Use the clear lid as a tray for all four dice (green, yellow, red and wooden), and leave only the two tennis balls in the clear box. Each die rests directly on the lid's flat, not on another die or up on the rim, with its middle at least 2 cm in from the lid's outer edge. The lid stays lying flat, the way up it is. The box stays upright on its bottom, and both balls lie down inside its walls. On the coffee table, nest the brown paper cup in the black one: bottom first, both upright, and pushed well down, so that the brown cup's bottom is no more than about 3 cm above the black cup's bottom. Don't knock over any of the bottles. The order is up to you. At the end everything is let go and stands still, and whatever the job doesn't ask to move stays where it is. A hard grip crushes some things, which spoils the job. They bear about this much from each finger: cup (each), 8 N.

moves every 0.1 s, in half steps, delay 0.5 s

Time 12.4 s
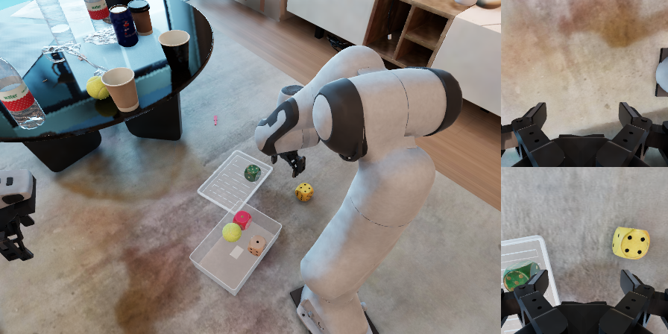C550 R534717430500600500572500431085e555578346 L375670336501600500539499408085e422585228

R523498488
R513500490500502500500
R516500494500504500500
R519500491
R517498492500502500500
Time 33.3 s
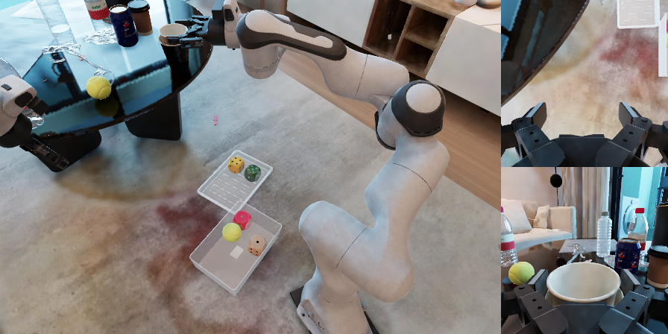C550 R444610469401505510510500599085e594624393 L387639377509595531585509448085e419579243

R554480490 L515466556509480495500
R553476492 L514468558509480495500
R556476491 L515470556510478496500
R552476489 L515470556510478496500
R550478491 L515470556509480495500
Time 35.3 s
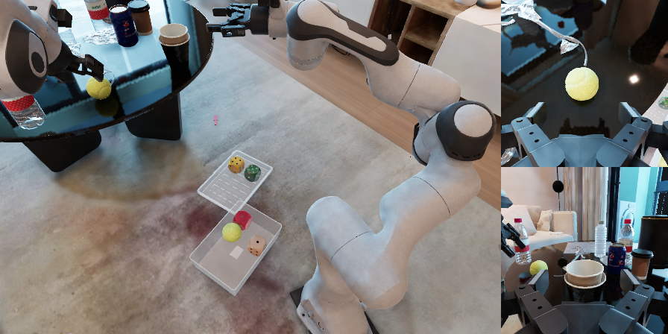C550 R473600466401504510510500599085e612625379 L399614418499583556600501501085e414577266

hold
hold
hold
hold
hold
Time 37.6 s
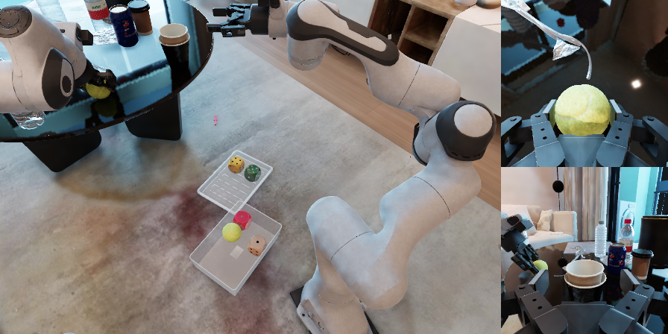C550 R473600466401505510510500599085e612625379 L398633433498582557600500505058e407578280

L522464438495522507490
L517498459497518503490
L518506458498518504490
L524512447497522507490
L530516434496524505490
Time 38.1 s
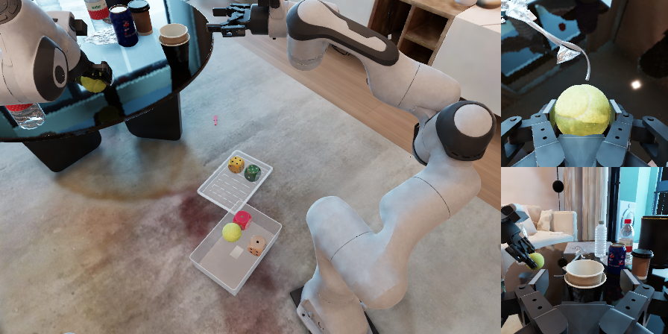C550 R473600466401505510510500599085e612625379 L399623429497582557600501504058e409578275

L527516436496524505490
L525522441496526505490
L525524446497524507490
L527528446497526507490
L530532445495528507490
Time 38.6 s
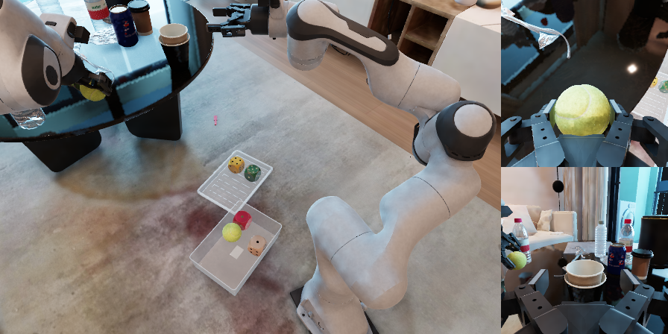C550 R473600466401505510510500599085e612625379 L405622415503584554599507484058e415577264

L521528457497522503490
L521532461498524506490
L523540460496530509490
L520536467496522505490
L518536473498522504490
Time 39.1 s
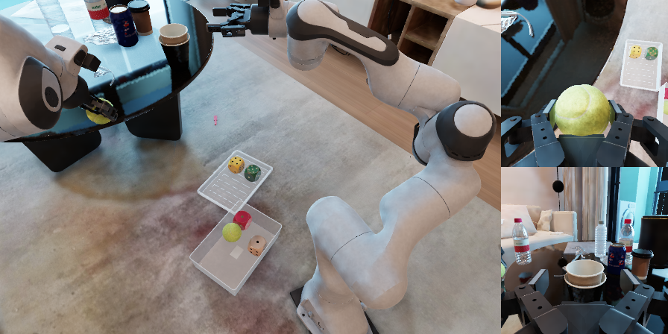C550 R473600466401504510510500599085e612625379 L413630399510587548590513459058e419578251

L520544474497530507490
L519544475496522505490
L519538480498520506490
L525542476497528507490
L525542476496522505490
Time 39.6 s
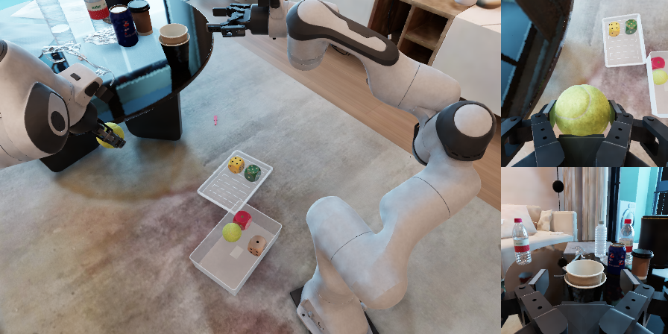C550 R473600466401504510510500599085e612625379 L417638390513589543579516441058e419579245

L524540480498522506490
L528542479497528507490
L531544478496522505490
L531542483498520506490
L536542481497526507490
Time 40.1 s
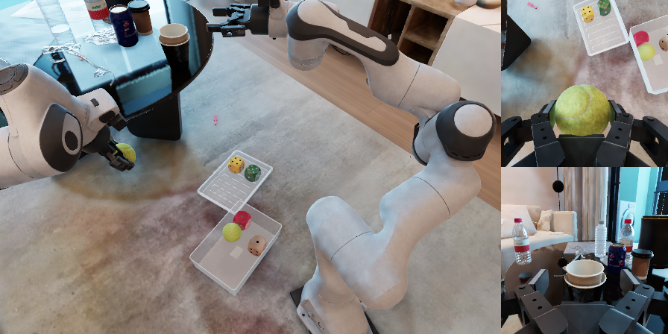C550 R473600466401504510510500599085e612625379 L423650384516592535562518424058e418579243

L538544481497524507490
L537542485498522506490
L540544482497524507490
L545546480495524507490
L546544483497522507490
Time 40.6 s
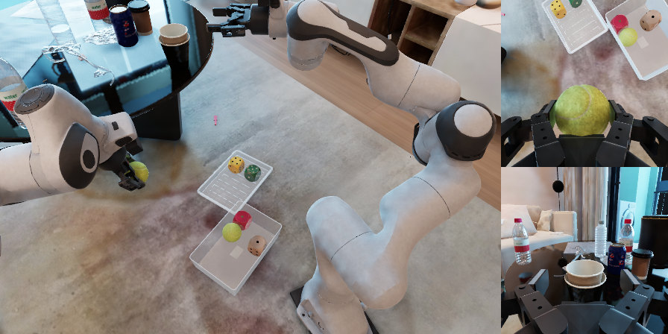C550 R473600466401504510510500599085e612625379 L431661378517594528543519411058e416579244

L544542484498522506490
L548544483498524506490
L551544482495524507490
L550542484497524507490
L551540487497522507490
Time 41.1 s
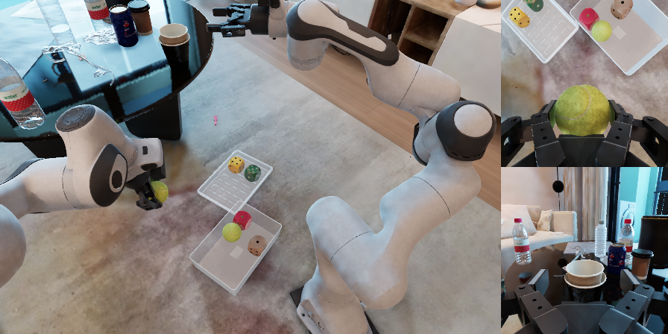C550 R473600466401504510510500599085e612625379 L442673372516597521520517404058e416578247

L552540485497522507490
L552542485495526507490
L549536488496524505490
L547536487497522507490
L549538486496524509490
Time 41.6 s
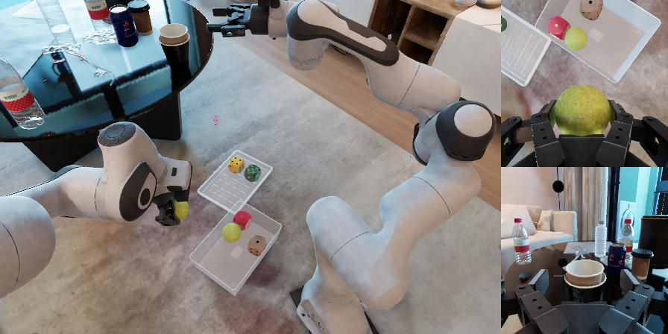C550 R473600466401504510510500599085e612625379 L455684367514598514497514401058e416577254

L552538485497524507490
L548538490496524505490
L544536488497522507490
L547534487495520507490
L531520494498512504490
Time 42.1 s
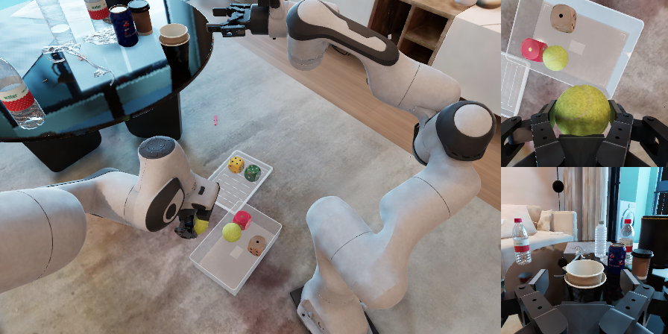C550 R473600466401504510510500599085e612625379 L467695362509599507474509404058e417577263

L519516497499510502490
L518516494498512504490
L525520493497510503490
L520516498498508504490
L513510499499506502490
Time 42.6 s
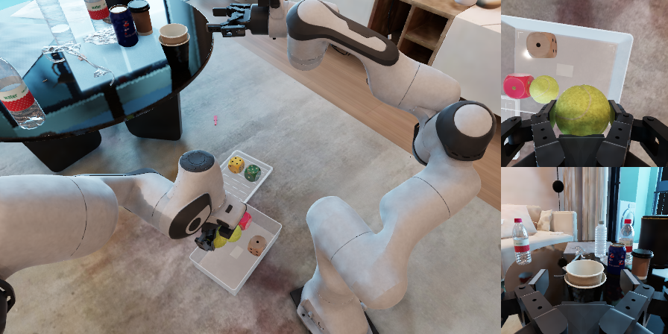C550 R473600466401504510510500599085e612625379 L480704358504600502455504411058e419578275

L513508495499506502490
L512510497499506502490
L512510498499506502490
L512510497497504501490
L510506498
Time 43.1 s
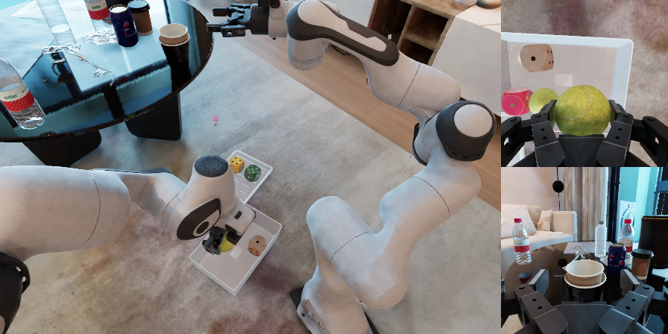C550 R473600466401504510510500599085e612625379 L484708357501600501447501415058e420580281

L504502500
hold
hold
hold
L501522498
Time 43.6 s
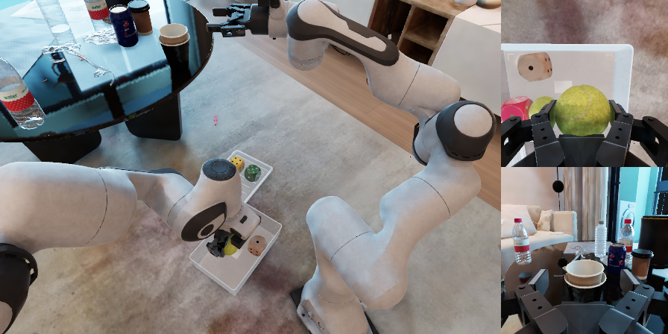C550 R473600466401504510510500599085e612625379 L487710355500600500443500418058e420581284

L501544498
L500562500
L499562502
L499558502
L502560501
L501556503
L500552504
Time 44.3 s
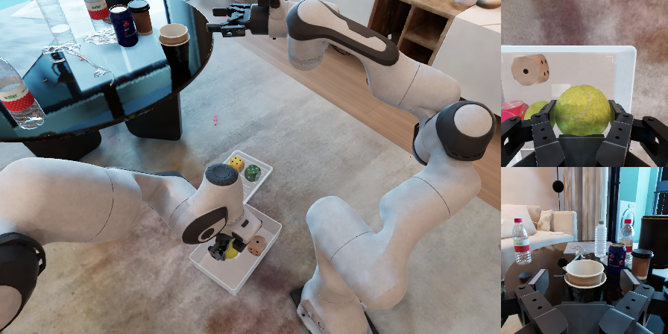C550 R473600466401504510510500599085e612625379 L487716355500600499443499418058e421582289

L503538503
L504534502
L501516503502500501517
L499504502502500501517
L501496503500500500517
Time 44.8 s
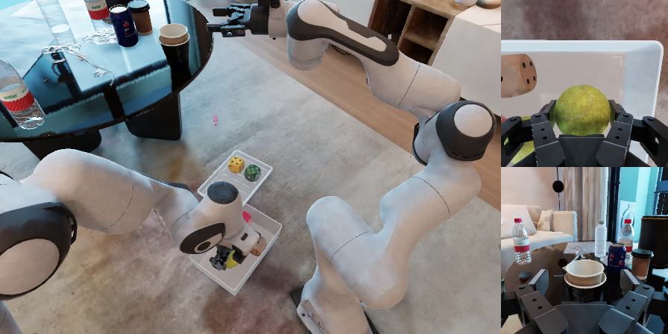C550 R473600466401504510510500599085e612625379 L486731355500600499443499418058e422588301

L500498500500500500510
L500476500
L501452498
L499420497
L495408496
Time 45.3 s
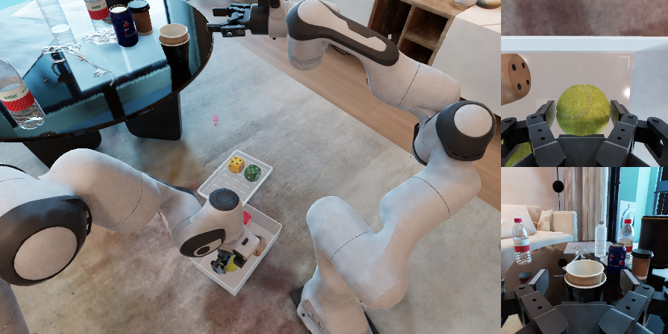C550 R473600466401504510510500599085e612625379 L487736355500600500443500418069e424591305

L497404497
L499406497
L520442509498496499500
L536476522498492499500
L550510532498490499500
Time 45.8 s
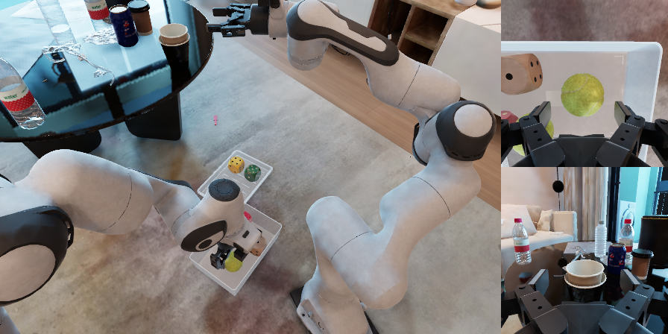C550 R473600466401504510510500599085e612625379 L487725356500600500443500418075e422586297

L550516536500488500500
L532508522500494500500
L527506518499496502500
L524506521499494502500
L534510523
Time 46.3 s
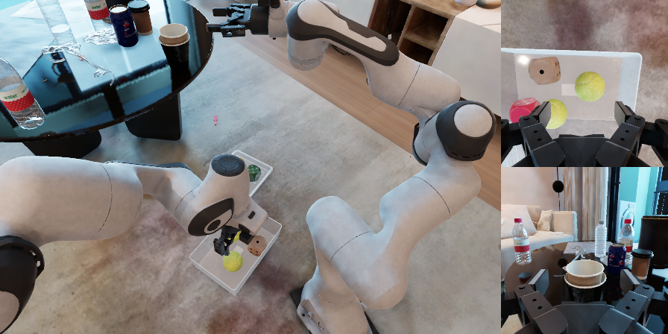C550 R473600466401504510510500599085e612625379 L492709358500600500447500415075e421582288

L522510516500498500500
L512506512
L513502510502496501500
L517504511
L513506510
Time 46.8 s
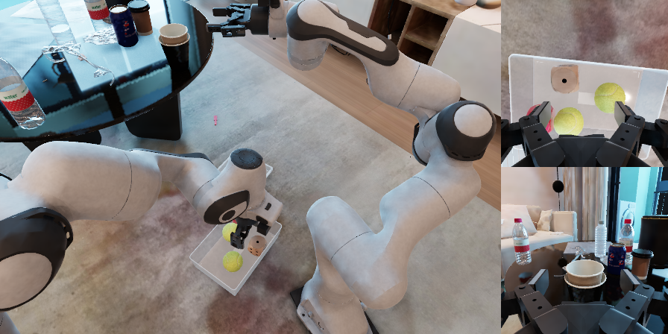C550 R473600466401504510510500599085e612625379 L501711364500600500452500412075e423587298

L511506511
L511504509500498500500
L513504510
L508504508
L503502503
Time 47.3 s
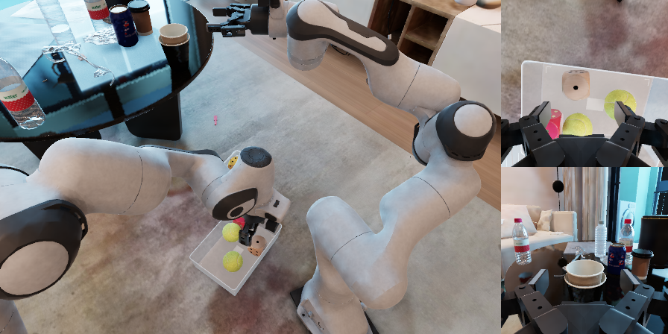C550 R473600466401504510510500599085e612625379 L505712367500600500454500411075e426590302

hold
hold
hold
L500526500500496500500
L500552500500494500500
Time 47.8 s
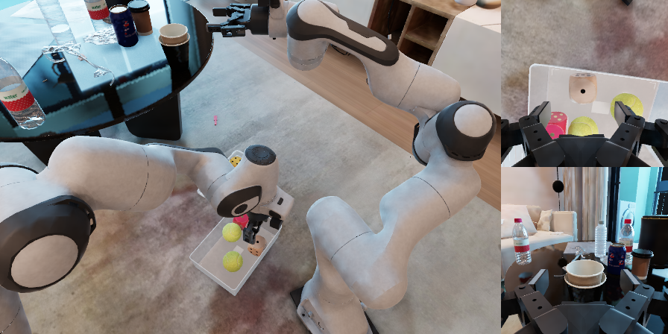C550 R473600466401504510510500599085e612625379 L507713369500600500455500411075e427592305

L504574502
L503574503
L503562503
L503560503
L503550503500500500460
L501542503500498500460
L501518503500498500460
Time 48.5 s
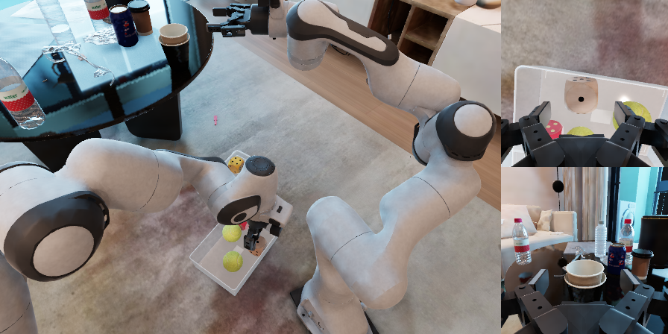C550 R473600466401504510510500599085e612625379 L507724369500600499457499410075e429596309

L504504502502500501460
L503498503503500499460
L500500500500500500460
L498500499500500500460
L500500500500500500460
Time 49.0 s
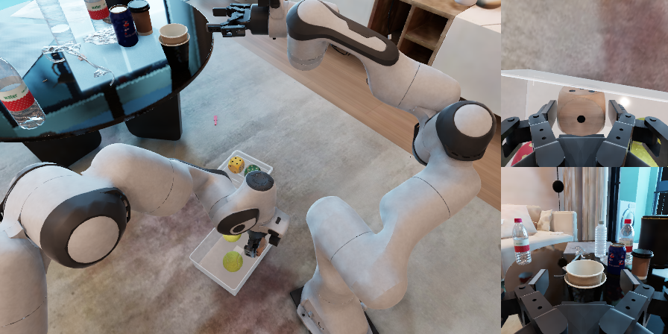C550 R473600466401504510510500599085e612625379 L507737369500600499458499409056e432602315

L500474500
L500450500
L499418497
L498408495
L497406497
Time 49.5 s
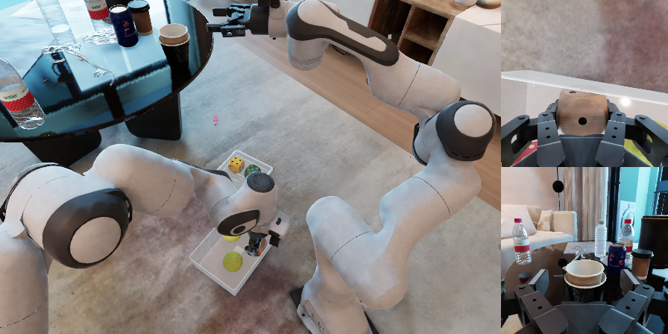C550 R473600466401504510510500599085e612625379 L508738369499600500458500409046e432602315

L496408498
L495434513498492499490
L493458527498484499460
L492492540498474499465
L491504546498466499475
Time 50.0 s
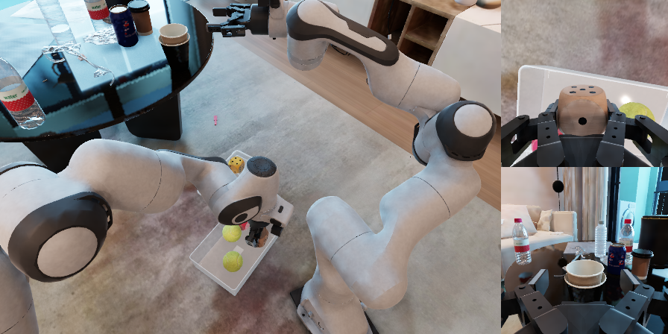C550 R473600466401504510510500599085e612625379 L508720370500600501458501409046e429595308

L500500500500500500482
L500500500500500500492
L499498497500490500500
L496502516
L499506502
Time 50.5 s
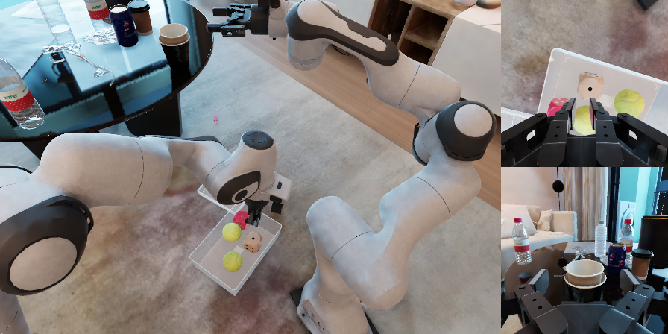C550 R473600466401504510510500599085e612625379 L506707376500600500473500404013e426591304

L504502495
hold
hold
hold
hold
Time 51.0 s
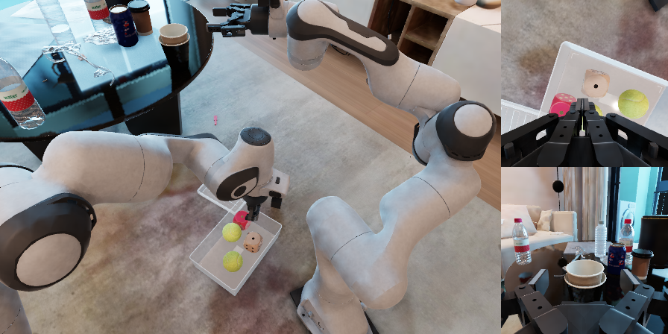C550 R473600466401504510510500599085e612625379 L505708378500600500476501403001e427592305

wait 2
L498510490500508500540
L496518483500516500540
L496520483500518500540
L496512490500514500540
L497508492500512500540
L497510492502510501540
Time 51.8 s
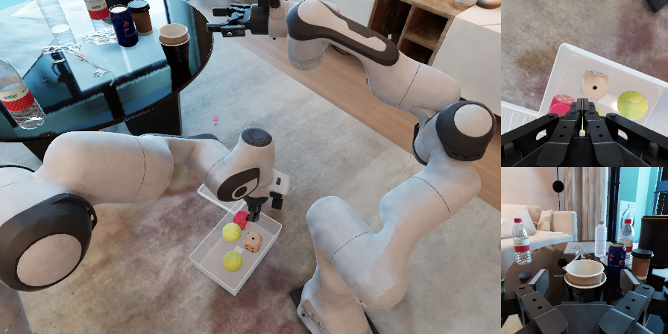C550 R473600466401504510510500599085e612625379 L505708377500600500475500403003e427592305

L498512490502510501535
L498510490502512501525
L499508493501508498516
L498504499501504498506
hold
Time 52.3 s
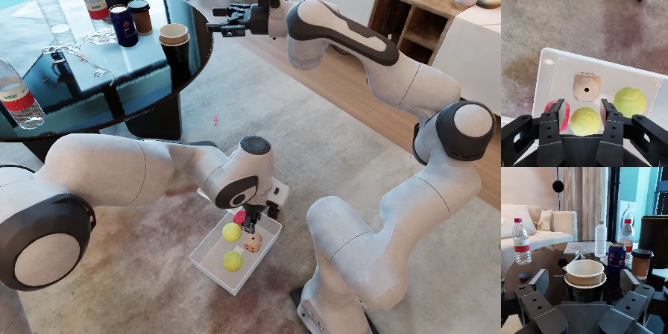C550 R473600466401504510510500599085e612625379 L505712373500600499462499407047e426592305

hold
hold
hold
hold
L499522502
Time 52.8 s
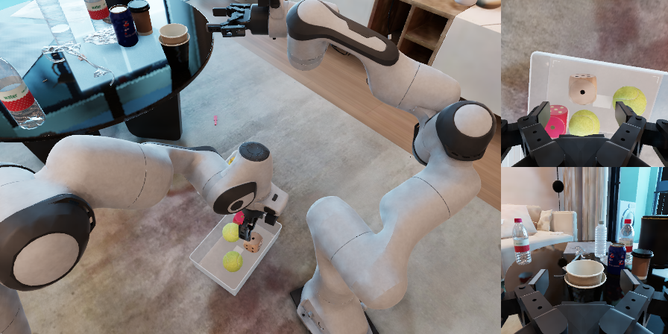C550 R473600466401504510510500599085e612625379 L504714372500600500457500410077e426592305

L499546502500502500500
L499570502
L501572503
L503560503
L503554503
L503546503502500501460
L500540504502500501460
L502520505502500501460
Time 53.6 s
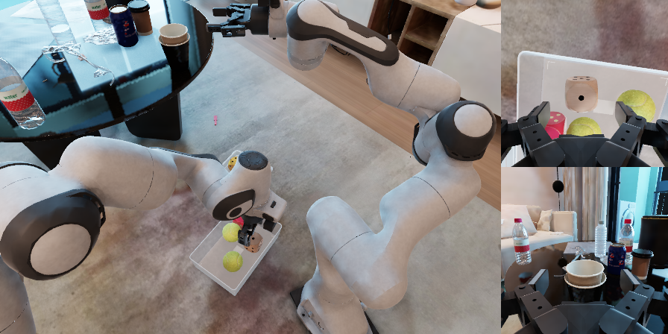C550 R473600466401504510510500599085e612625379 L504725371501600499455499410077e428596310

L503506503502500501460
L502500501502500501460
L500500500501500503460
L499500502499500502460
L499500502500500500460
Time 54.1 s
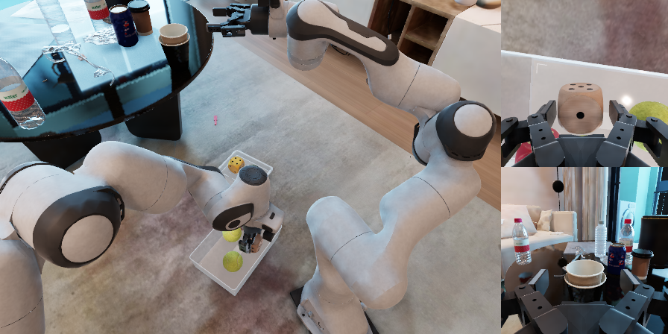C550 R473600466401504510510500599085e612625379 L504735372500600499455500410058e430601315

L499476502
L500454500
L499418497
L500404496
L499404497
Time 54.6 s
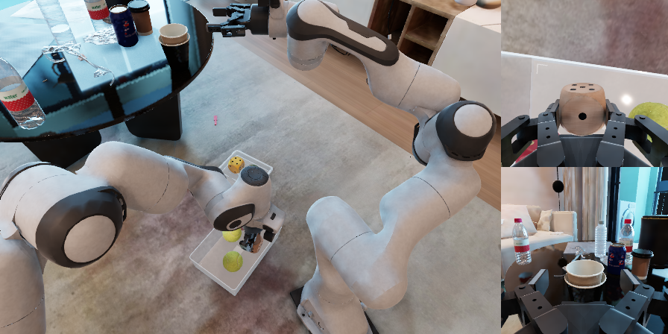C550 R473600466401504510510500599085e612625379 L504735372500600500455500410046e431601314

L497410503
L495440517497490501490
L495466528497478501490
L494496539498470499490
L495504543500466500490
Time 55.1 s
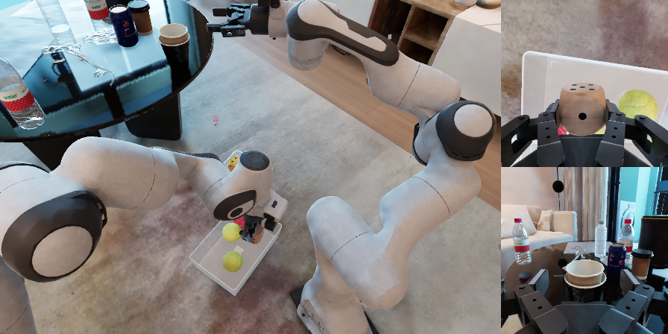C550 R473600466401504510510500599085e612625379 L504719372500600501456501410046e428594308

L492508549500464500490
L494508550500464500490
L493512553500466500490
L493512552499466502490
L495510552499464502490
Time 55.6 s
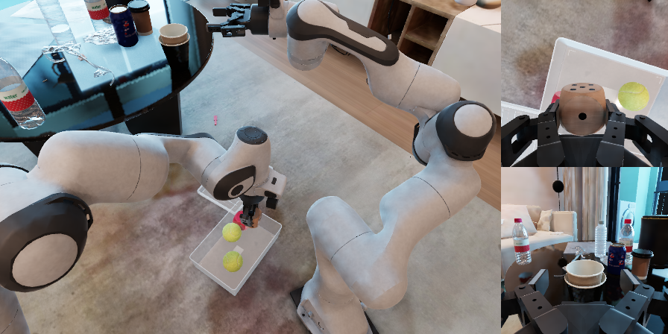C550 R473600466401504510510500599085e612625379 L502707379500600500473500404046e426592305

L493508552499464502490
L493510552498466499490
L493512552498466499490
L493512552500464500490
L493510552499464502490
